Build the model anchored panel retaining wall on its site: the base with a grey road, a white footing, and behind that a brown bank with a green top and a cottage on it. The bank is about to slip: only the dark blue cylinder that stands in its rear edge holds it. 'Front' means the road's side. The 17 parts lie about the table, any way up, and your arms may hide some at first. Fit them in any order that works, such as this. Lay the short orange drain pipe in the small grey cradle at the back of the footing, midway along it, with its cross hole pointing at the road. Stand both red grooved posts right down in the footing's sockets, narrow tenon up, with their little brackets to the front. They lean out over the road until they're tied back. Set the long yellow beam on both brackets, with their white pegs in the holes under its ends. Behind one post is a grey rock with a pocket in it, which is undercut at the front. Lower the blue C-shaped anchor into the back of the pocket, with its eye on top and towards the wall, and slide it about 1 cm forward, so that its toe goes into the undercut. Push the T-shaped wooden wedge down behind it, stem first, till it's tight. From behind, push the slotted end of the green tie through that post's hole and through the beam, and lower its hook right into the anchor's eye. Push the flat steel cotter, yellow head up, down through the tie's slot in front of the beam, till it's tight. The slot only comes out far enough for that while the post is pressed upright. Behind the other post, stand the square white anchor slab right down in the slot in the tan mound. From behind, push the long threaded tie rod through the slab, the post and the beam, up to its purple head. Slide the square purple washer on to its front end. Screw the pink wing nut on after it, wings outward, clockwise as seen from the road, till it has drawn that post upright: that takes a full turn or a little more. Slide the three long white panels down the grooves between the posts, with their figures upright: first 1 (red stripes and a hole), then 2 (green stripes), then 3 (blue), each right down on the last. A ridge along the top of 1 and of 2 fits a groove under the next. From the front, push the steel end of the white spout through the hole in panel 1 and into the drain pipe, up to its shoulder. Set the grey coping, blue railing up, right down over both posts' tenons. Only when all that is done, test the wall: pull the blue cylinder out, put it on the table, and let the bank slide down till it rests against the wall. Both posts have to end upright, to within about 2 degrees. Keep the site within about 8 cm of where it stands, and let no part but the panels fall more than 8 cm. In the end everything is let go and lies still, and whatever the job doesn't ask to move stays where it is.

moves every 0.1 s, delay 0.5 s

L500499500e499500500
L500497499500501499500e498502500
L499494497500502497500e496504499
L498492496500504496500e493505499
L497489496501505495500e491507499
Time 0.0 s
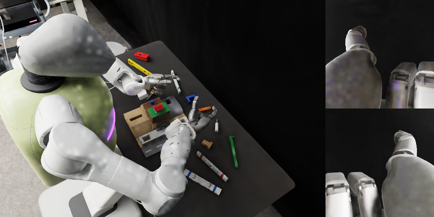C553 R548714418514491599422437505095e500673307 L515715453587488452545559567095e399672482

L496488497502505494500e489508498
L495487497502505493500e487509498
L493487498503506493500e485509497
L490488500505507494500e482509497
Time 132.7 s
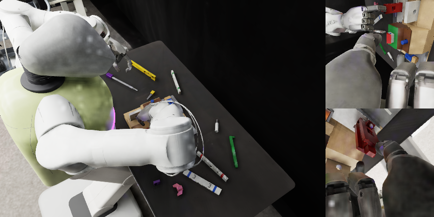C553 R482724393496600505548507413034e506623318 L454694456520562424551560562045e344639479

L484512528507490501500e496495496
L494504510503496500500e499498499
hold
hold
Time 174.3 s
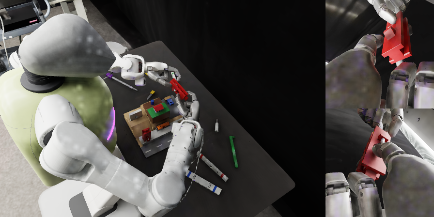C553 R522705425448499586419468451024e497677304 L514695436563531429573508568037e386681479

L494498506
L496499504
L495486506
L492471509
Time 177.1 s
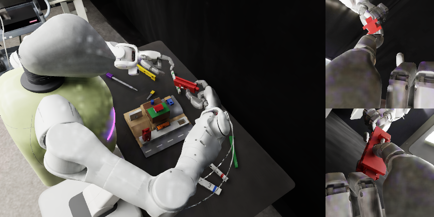C553 R531682415439533572425505434024e502661299 L507686444563531429573508568038e378674483

R498533510493494474490e506493514
R498534509493491471490e506492516
R497533507494489469490e506490516
R498530505495486469490e506489516
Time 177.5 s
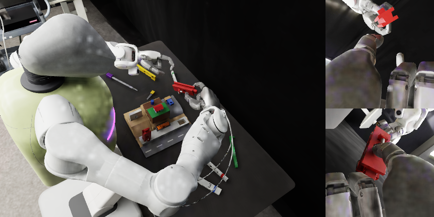C553 R530691418444548568428513432024e503660302 L507686444563531429573508568038e378674483

R499528502495484469490e505489517
R498525500495482470490e504488516
R498523498495481472490e504488515
R499520496496481474490e503488514
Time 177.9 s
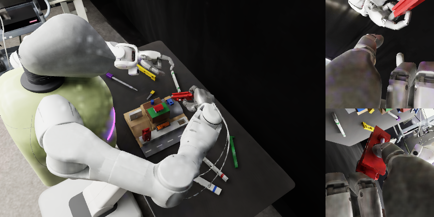C553 R529705421463574556445532423024e505657308 L507686444563531429573508568038e378674483

R499517494496481477490e502489512
R500514494496483481490e502490511
R500511494497486485490e501492509
R501508495497489489490e501494506
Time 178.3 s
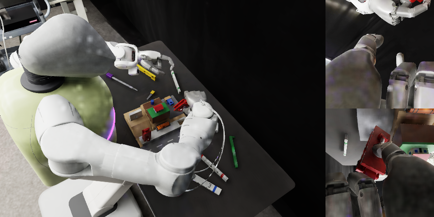C553 R528718422489589544484542411024e508652315 L507686444563531429573508568038e378674483

R501504497498493494490e500496504
R500501499499497498490e500498502
hold
hold
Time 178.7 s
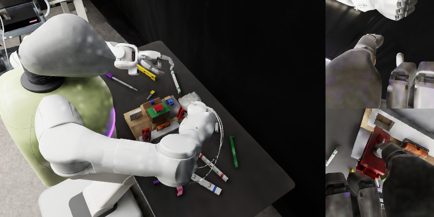C553 R528725419507592538521536409024e508648320 L507686444563531429573508568038e378674483

hold
hold
L501504501502500500500e501501500
L503513501507502501500e504504498
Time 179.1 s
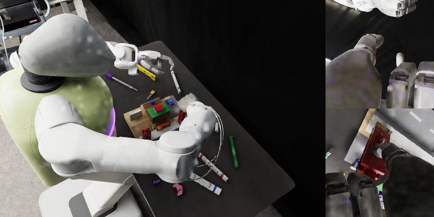C553 R528727418511592537531532411024e509646321 L507686444563531429573508568038e378674483

L507525502513504502500e508507497
L509536503517505504500e512510495
L509544504521506506500e514512494
L508550507522506507500e515512493
L506551509521506508500e515511493
L503545509519505509500e513509493
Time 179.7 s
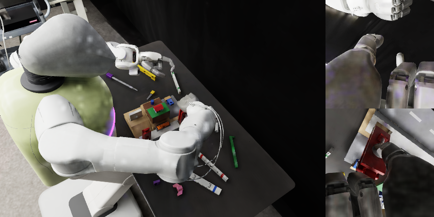C553 R528727418511592537532532411024e509646321 L508690445561538431574503567038e380675482

L502535508515504507500e510507494
L501522506509502504500e507505496
L500508501503501502500e503502499
hold
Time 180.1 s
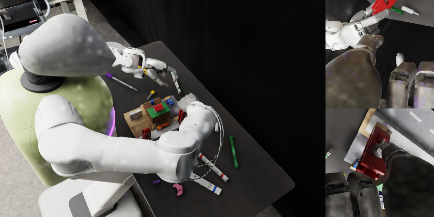C553 R528727418511592537532532411024e509646321 L511710447551563442580491560038e385679480

hold
hold
hold
R501502500
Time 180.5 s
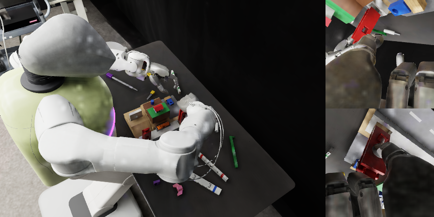C553 R528727418511592537532532411024e509646321 L512723450542577453583487554038e389682478

R501503500499499500490
R499503500
R499503500
R499504500e500494507
R500504500e500493508
R500502501
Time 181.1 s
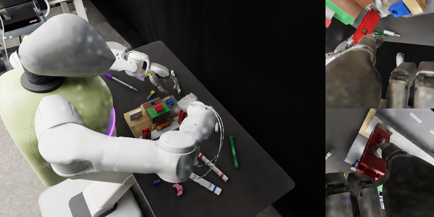C553 R528727418512593536532531410024e509646322 L512723450542578453584488554038e389682478

R500503501
R500503501
R500504501
R499504501
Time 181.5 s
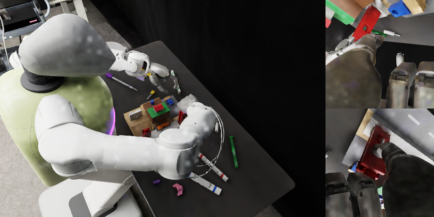C553 R528729417511593535532530410024e509646323 L512723450542578453584488554038e389682478

R499504500e500496507
R499503500e500494507
R500502501
R500503501
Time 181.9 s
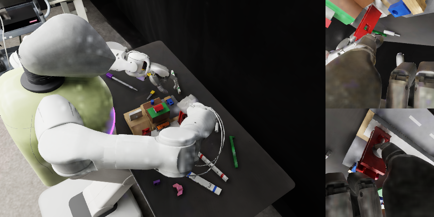C553 R528730418511593536532530410024e509645325 L512723450542578453584488554038e389682478

R500504501
R500503501
R499502500
R499502500
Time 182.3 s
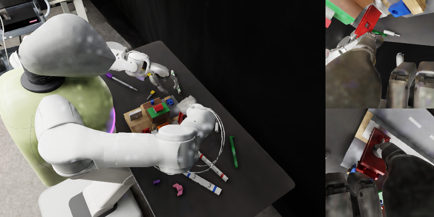C553 R528732418511593536533530410024e509645326 L512723450542578453584488554038e389682478

R500502501e500496507
R500503501e500496508
hold
hold
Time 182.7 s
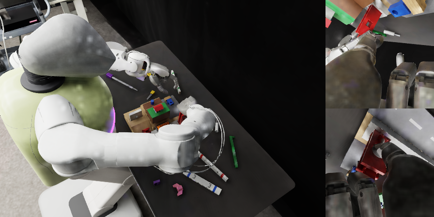C553 R528733418511593535532530410024e509645327 L512723450542578453584488554038e389682478

R500500500
hold
hold
hold
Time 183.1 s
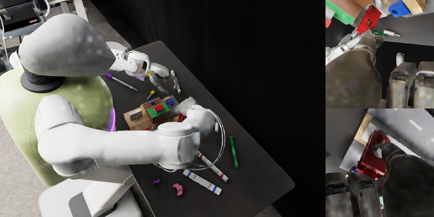C553 R528734418511593536533530411024e509644329 L512723450542578453584488554038e389682478

R500500500500500500514
R500500500500500500508
R500500500500500500508
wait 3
R501500500500500500510
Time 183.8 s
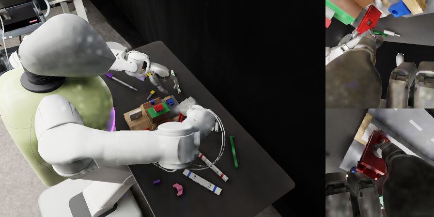C553 R528734418511593536533530411026e509644329 L512723450542578453584488554038e389682478

R502499501500500500510
R502491498500500500506
R502483495
R504480493
R503481493
R501489496
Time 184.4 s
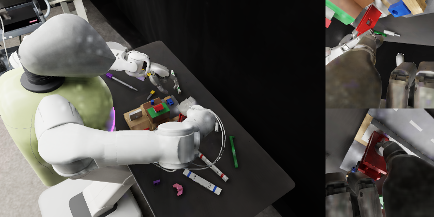C553 R528734418511593536533530411034e509644329 L512723450542578453584488554038e389682478

R500497499e500494502
Re500496504
hold
hold
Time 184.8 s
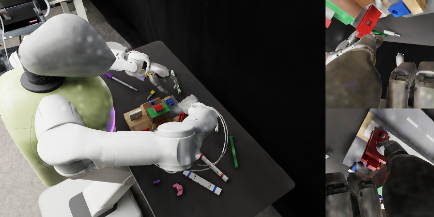C553 R529727416511593536533530411037e509640326 L512723450542578453584488554038e389682478

hold
L499502504502500501500e499500500
L496508515506500504500e498501499
L491516530512499508500e496503498
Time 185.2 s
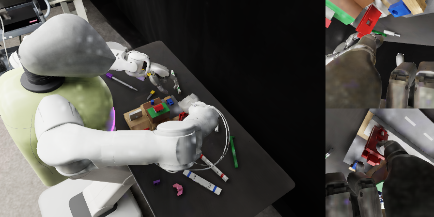C553 R529725415511593535533530410037e509638326 L512723450542578453584488554038e389682478

L484523544517497512500e494504497
L477526557520494516500e493505497
L468527568521492520500e492505497
L459524575521490522500e492505496
L453519575521488522500e491505496
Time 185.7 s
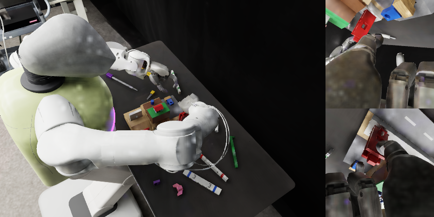C553 R529725415511593536533530411037e509638326 L510725455538583458584488553038e388683478

L450514569518487521500e492505496
L451508559515487519500e493504497
L460504544511490515500e495503498
L475501525506494509500e497501499
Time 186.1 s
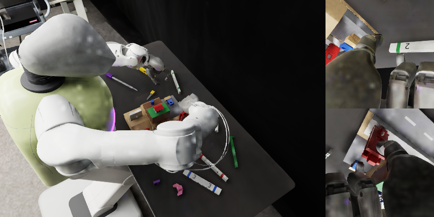C553 R529725415511593536533530411037e509638326 L499736481516598489581493558038e386685476

L491501508502497503500e499500500
L498500502
hold
hold
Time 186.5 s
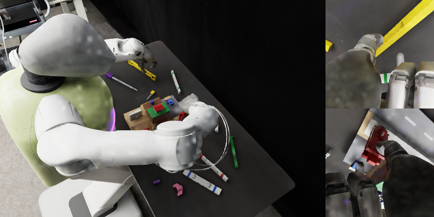C553 R529725415511593536533530411037e509638326 L478741509486598515571499571038e382686475

hold
hold
L500506501500501500489
L499512501500501500489
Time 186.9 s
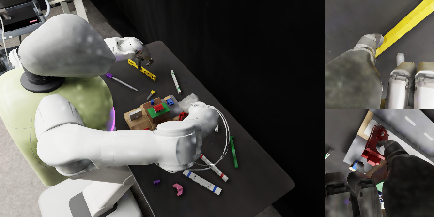C553 R529725415511593536533530411037e509638326 L474742513480597517568501574038e382687475

L498514501
L499509500e501490508
L500507501500500501493e501487510
L499506505501500500493
L499508501500500500493
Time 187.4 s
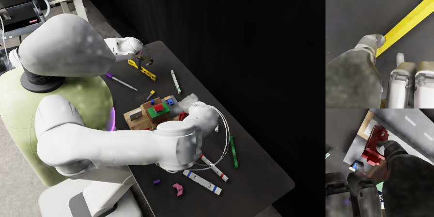C553 R529725415511593536533530411037e509638326 L474743514481597518568500573032e382686475

L498508501
L500505500e501494504
Le500493505
L500499502501500500483
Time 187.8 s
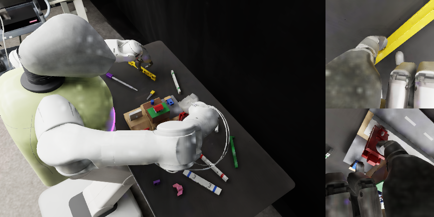C553 R529725415511593536533530411037e509638326 L474747514480596518568500573024e382684477

L500500500500500500483
L500500500500500500493
L500500500500500500493
L500500501500500500493
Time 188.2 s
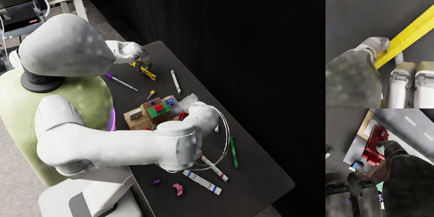C553 R529725415511593536533530411037e509638326 L473750514480596517568501573018e382683478

L499498501
L500497500
L500494500
L500491500
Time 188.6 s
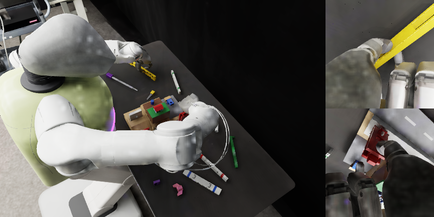C553 R529725415511593536533530411037e509638326 L473750514480596518568501573009e382682478

L500478500
L499468500e494485509
L499464502e495484510
L499465502
L500480501
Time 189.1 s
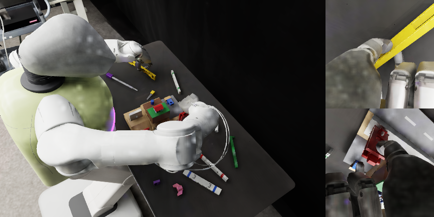C553 R529725415511593536533530411037e509638326 L473748514480596517568501573009e382681479

L500495501
hold
hold
R501485500
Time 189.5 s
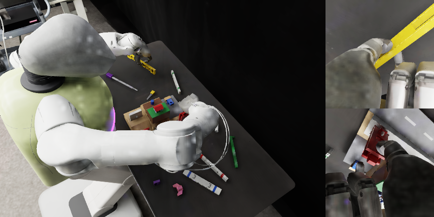C553 R529725415511593536533530411037e509638326 L473735514480596517568501573009e380677481

R501470500
R501479500
R500495500
hold
hold
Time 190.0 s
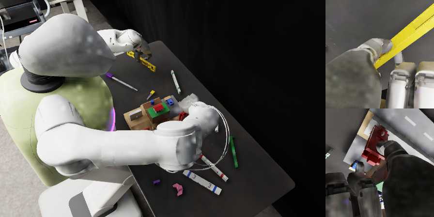C553 R529724415511593536533530411037e509637325 L473731514480596518568500573009e380676482

hold
R498502497502502503500e500505495
R493506491507507511500e501515481
R491508482513513520500e499528464
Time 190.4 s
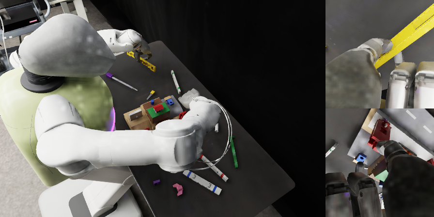C553 R529718416511593536533531411037e508634322 L473732514480596518568501573009e380676482

R495508471517520525500e494536450
R504505459519525525500e485536441
R515502448519529523500e477530437
R522499439517530519500e471521440
R523498437514527514500e469512448
R520497446509522509500e473504461
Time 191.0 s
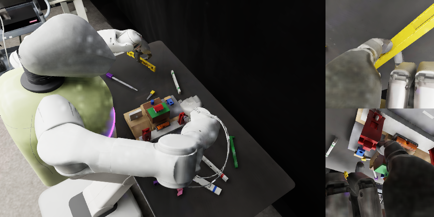C553 R527720410498588548512548413037e507642312 L473732514480596518568501573009e380676482

R512498465505513505500e483500477
R505499486502505501500e494500492
R501500497
hold
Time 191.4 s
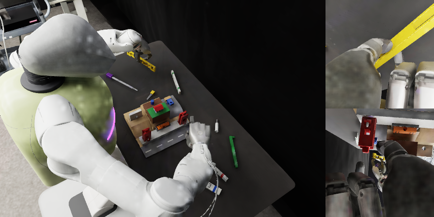C553 R533720388498570571461565435037e498653289 L473732514480596518568501573009e380676482

hold
hold
L509500492499503499493e504501500
L532500470497510495493e515503499
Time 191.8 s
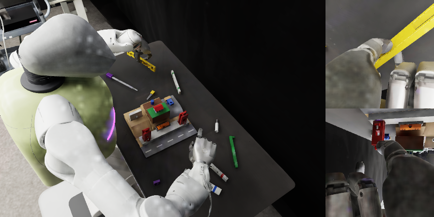C553 R537719376506565575447566447037e492654279 L473732514480596518568501573009e380676482

L561497440494520490493e530505497
L581490410492529488493e545504494
L590479383493537486493e557500491
L585468363496544485493e564492487
L567462352500549487493e567482483
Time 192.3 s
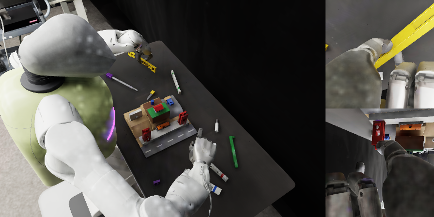C553 R537719376506565575447566447037e492654279 L477732511482597517571500570009e383676482

L543462352504551489493e565474479
L520469365508550491493e559468476
L500480388511545493493e550465475
L489490414513538496493e539467476
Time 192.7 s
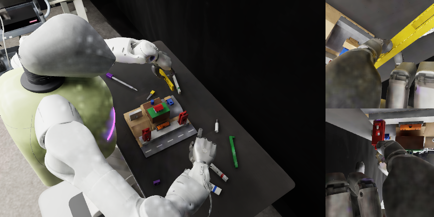C553 R537719376506565575447566447037e492654279 L510726469507599510595490530009e402676478

L486497443512529498493e528473480
L490500470507517498493e515483488
L496500490503506499493e505494496
L499500498
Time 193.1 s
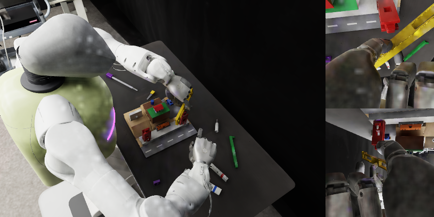C553 R537719376506565575447566447037e492654279 L525713409526596504588478458009e427666470

hold
hold
hold
L491514501503505503493e501498500
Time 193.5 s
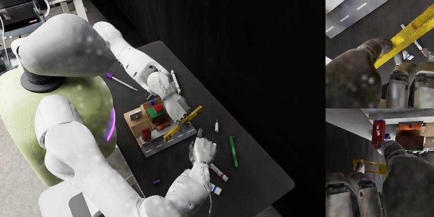C553 R537719376506565575447566447037e492654279 L520711388532595507567483427009e438656463

L469545510511515509493e502492500
L452565523517522513493e502488501
L459551525514517512493e501490501
L483520513506507505493e501495500
L498502503
hold
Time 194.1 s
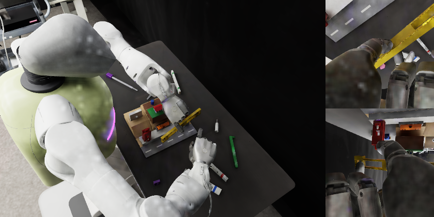C553 R537719376506565575447566447037e492654279 L516717389528595510562490422009e438655463

hold
hold
L500501501
L499502502
